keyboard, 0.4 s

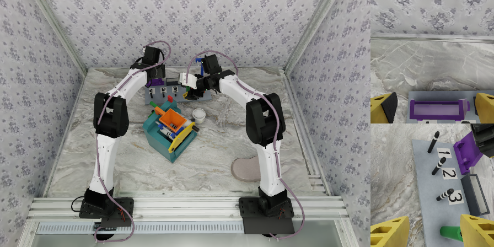R -5 728 606, -70 65 28, 7 -33 94, 46. L -172 744 739, -10 69 72, 99 5 9, 72. Camera 855, -1 86 50, 100 1 0

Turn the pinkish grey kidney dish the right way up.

R> d13 r3 s5 k1 l1 z40 L> d3 r8 s5
